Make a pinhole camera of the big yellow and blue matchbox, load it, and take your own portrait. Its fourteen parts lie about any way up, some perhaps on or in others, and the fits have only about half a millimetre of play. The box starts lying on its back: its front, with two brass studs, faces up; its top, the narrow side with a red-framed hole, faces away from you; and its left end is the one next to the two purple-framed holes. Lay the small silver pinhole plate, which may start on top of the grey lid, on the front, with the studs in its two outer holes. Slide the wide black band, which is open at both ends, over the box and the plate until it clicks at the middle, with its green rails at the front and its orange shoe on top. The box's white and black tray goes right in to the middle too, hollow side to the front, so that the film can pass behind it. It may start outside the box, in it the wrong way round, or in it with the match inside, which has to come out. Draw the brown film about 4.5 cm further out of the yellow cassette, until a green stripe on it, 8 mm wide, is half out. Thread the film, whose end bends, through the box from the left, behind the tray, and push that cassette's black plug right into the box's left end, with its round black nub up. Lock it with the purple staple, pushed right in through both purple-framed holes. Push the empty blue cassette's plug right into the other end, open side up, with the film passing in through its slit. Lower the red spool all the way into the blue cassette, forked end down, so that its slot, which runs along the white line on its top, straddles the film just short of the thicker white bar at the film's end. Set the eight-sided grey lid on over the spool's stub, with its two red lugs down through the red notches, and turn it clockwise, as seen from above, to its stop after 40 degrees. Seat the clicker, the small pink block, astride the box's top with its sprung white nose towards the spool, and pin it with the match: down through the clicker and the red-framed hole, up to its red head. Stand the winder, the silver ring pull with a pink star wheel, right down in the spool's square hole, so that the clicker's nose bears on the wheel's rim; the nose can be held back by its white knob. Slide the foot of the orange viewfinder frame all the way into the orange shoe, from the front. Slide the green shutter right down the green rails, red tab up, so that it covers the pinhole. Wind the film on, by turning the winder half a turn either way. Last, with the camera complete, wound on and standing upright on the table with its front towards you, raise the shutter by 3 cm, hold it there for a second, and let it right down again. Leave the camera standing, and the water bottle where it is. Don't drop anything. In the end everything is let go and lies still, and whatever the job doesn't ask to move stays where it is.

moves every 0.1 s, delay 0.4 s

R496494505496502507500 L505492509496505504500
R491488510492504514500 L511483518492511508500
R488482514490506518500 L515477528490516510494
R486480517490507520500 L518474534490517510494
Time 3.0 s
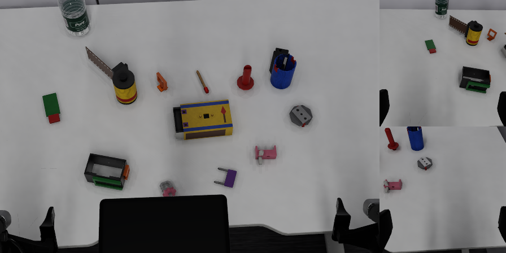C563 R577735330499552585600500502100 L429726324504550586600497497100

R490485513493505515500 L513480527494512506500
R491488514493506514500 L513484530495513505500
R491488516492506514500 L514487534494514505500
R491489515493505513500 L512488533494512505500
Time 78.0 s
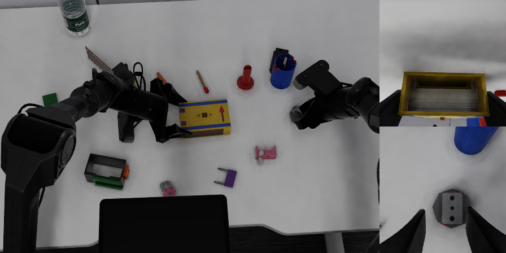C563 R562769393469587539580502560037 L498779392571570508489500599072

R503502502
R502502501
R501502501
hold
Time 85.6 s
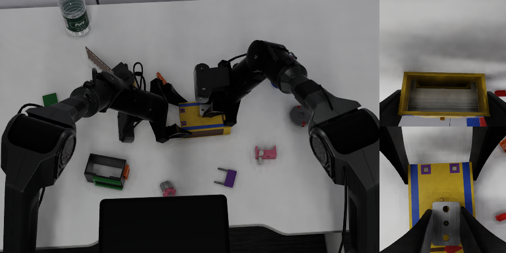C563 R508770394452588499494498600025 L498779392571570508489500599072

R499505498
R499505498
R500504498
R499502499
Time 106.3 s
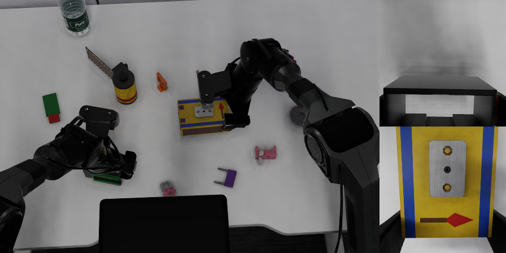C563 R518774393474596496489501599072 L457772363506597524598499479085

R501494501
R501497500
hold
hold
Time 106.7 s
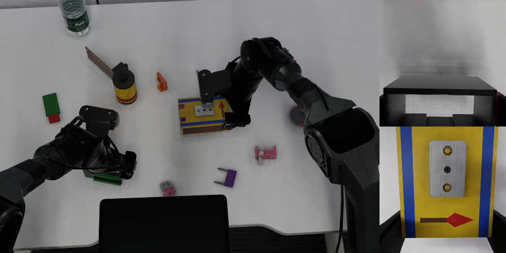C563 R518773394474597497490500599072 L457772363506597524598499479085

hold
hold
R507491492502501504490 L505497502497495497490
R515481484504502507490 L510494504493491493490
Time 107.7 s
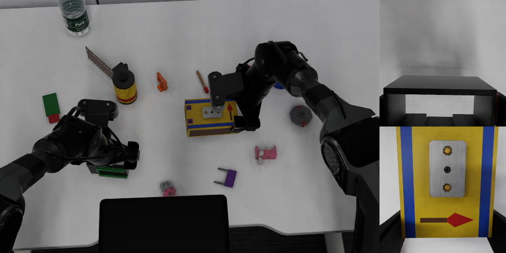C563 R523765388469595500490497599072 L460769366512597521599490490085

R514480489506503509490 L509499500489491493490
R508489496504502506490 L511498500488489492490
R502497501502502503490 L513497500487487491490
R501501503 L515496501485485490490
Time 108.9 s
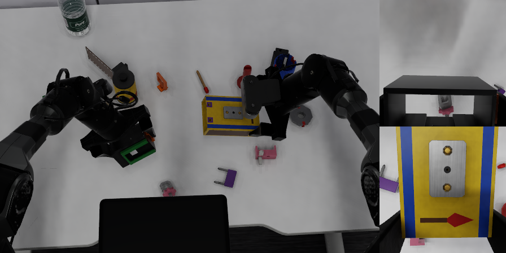C563 R530754381454588510496487599072 L472762371539592501585463537085

L518493502484484487490
L518493502484484487490
L518492503484485487490
L518492503484485487490
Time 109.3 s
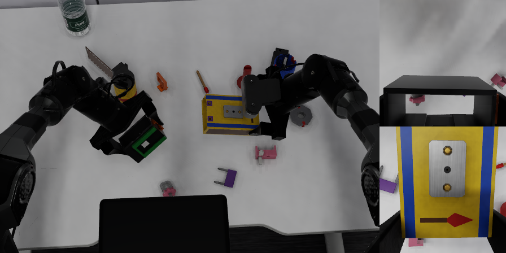C563 R530754381454588510496486599072 L478759373553584496569459559085

L518492503484485487490
L518492503484485487490
L518491504484485487490
L518492503483485487490
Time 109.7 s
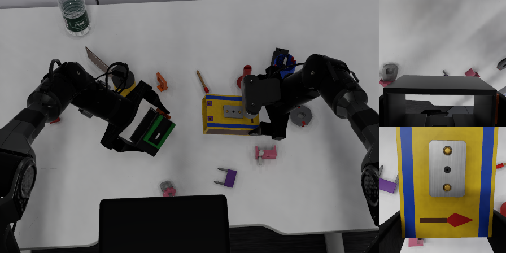C563 R530754381454588510496486599072 L483756376566575496551459576085

L518493503483485487490
L517493502483485487490
L517494502483485487490
L517495503484485487490
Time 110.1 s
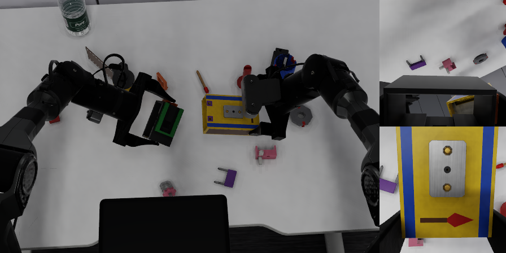C563 R530754381454588510496486599072 L488752379576565500530464588085

L515497503485486489490
L512500502488489491490
L512503499491494495490
L513505497494497497490
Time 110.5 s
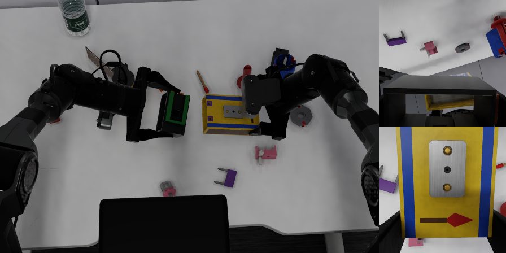C563 R530754381454588510496486599072 L492748380584554504512473596085

L513507496495499498490
L513507496496499498490
L512507497496499498490
L511506497496499499490
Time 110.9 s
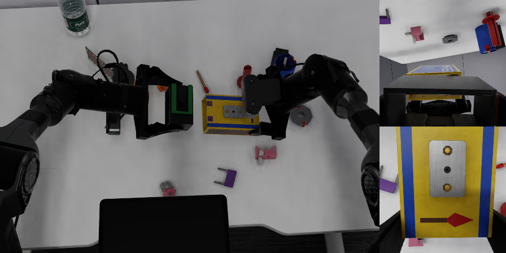C563 R530754381454588510496486599072 L496746383588547511498482598085

L508506496496500499490
L506505496497500500490
L504505496
L504505496
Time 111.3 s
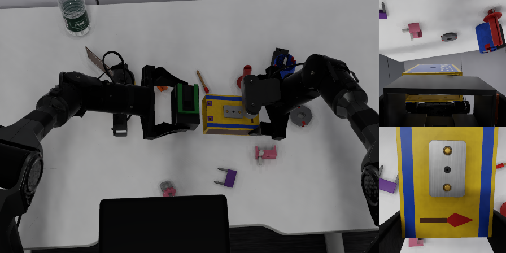C563 R530754381454588510496487599072 L499747383588546511496484599085

L504504496
L504504496
L503504496
L502503497
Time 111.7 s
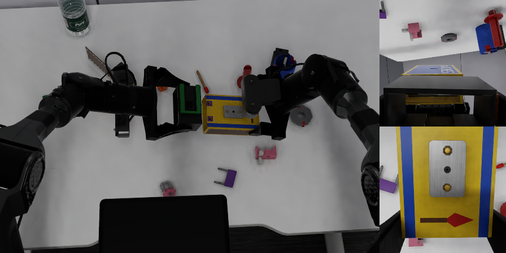C563 R530754381454588510496487599072 L499747383588546512495484599085

L501502498
L500502499
hold
hold
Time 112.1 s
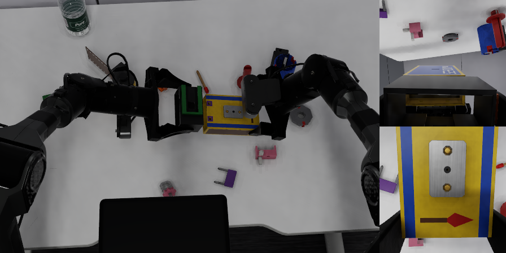C563 R530754381454588510496487599072 L500748382588546511495485599085

hold
hold
hold
L503501499
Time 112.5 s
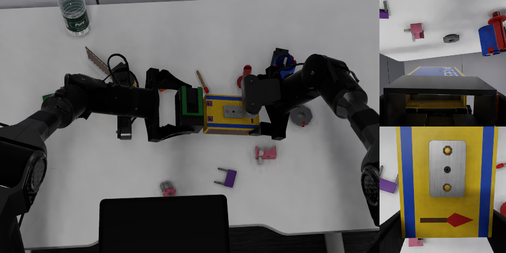C563 R530754381454588510496487599072 L500748382588546511495486599085

L505502497500501499490
L505502497
L504501498
L502500499
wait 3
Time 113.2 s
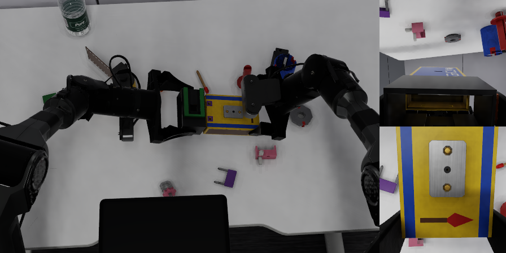C563 R530754381454588510496487599072 L501749382588546510495487599085

L503501499
L505501498501501499490
L507502499
L508502500
L506502500
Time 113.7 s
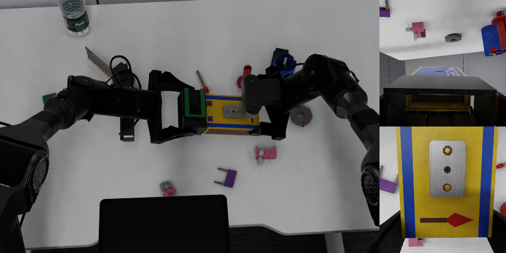C563 R530754381454588510496487599072 L502749381589545510496487599085

L505501500
L503499500
L502499500
L502499501
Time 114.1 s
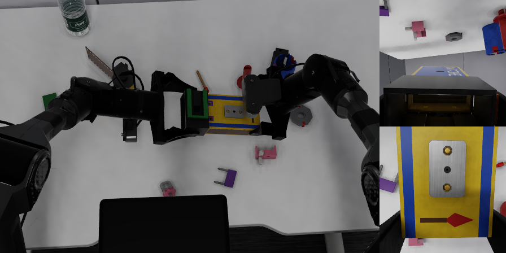C563 R531754381454588510497487599072 L503750381589545510496487599085

L502499501
L502499500
hold
hold
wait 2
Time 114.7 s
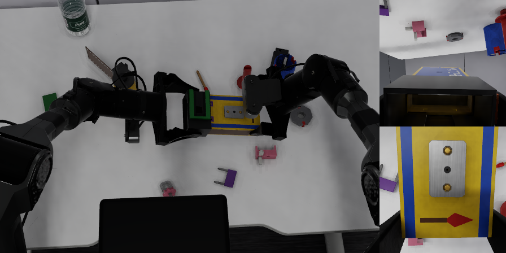C563 R531754381454588510496487599072 L504750381589545510496487599085

L506500500
L513501501500501499490
L518502501
L521503500
L521502500
L521502500
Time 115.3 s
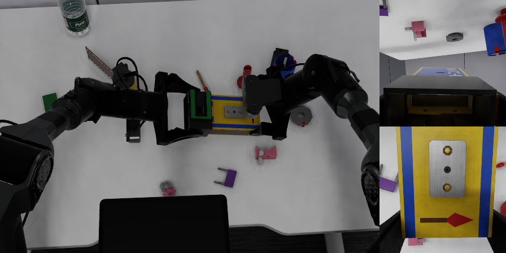C563 R531754381454588510496486599072 L505750381589545509497486599085

L521502500
L520502499
L516502499
L513501499
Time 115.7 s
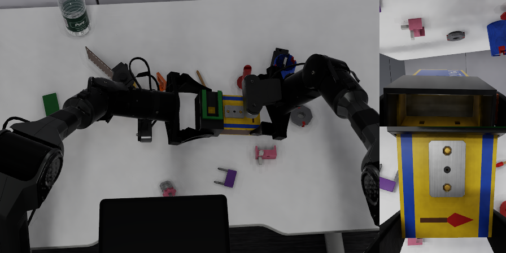C563 R531754382454588511497486599072 L512752382589545509497486599085

L511501499
L511501499
L511501499
L508500499
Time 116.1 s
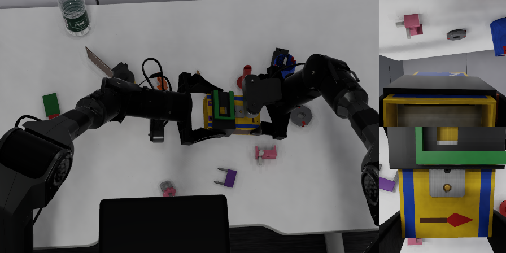C563 R531754382454588511497486599072 L516753382589545509497486599085

L507500499
L508500499
L506500499
L505500499
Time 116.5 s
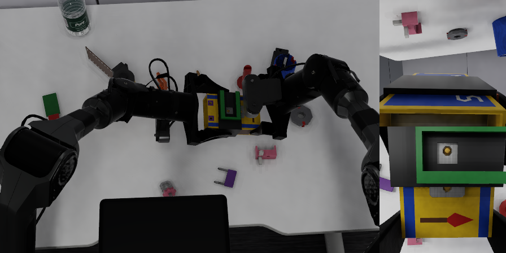C563 R531754382454588511497486599072 L520753382589545509497486599085

L503499499
L502499499
hold
hold
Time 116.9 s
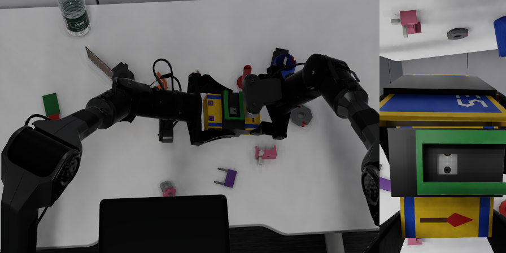C563 R531754382454588511497486599072 L521754383589545509497486599085

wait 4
R501500500500500500514
R501500500500500500510
R501500500500500500505
L498498502
L498498503
